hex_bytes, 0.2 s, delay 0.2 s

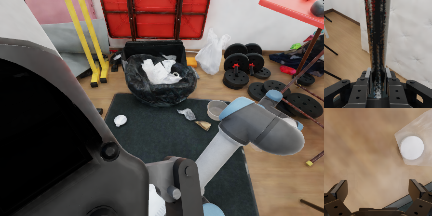R 618 904 603, 0 100 0, -61 0 -79, 85. L 5 137 -50, 54 56 -63, -76 0 -65, 17. Camera 953, 0 77 64, 100 -1 0

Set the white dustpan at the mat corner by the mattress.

80080080080080080000681E86D8427CD7F7824FFF
